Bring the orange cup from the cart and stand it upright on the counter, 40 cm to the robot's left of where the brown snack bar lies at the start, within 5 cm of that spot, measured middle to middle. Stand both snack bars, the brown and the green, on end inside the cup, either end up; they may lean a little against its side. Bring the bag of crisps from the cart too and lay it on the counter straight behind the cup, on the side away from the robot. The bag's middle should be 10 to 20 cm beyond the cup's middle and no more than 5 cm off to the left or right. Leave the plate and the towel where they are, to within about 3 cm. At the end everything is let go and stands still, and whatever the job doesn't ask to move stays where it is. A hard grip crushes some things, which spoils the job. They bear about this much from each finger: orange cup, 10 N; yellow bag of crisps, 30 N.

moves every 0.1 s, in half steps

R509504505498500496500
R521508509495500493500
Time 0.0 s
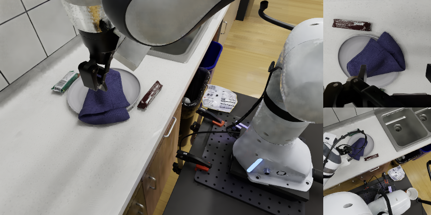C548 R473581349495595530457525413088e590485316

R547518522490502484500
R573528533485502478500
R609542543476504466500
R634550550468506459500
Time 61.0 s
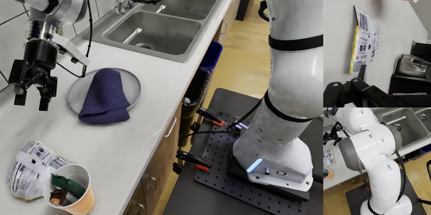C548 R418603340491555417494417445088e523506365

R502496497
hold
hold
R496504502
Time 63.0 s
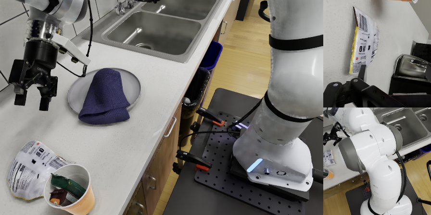C548 R418603340491556418494417444088e523505364

done
